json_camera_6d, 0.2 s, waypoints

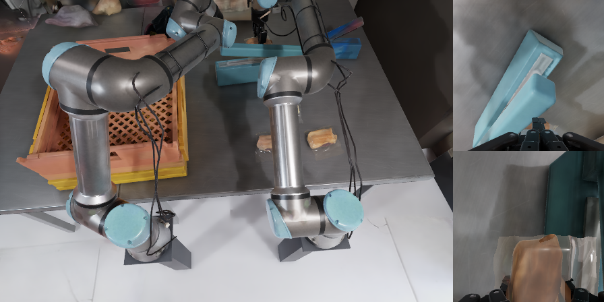R 151 -505 1227, 5 60 80, 22 78 -59, 63. L 5 -467 1072, 42 15 90, -62 -68 40, 1. Camera 942, -2 -48 -88
{"right": {"position": [0.151, -0.505, 1.227], "rotation": [0.973, -0.212, 0.092, 0.225, 0.775, -0.590], "gripper": 0.063}, "left": {"position": [0.005, -0.467, 1.072], "rotation": [-0.670, 0.718, 0.189, -0.616, -0.679, 0.399], "gripper": 0.001}}

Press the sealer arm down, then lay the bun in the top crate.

{"right": {"position": [0.150, -0.504, 1.229], "rotation": [0.973, -0.212, 0.092, 0.224, 0.772, -0.594], "gripper": 0.063}, "left": {"position": [0.004, -0.468, 1.071], "rotation": [-0.670, 0.717, 0.189, -0.615, -0.680, 0.399], "gripper": 0.000}}
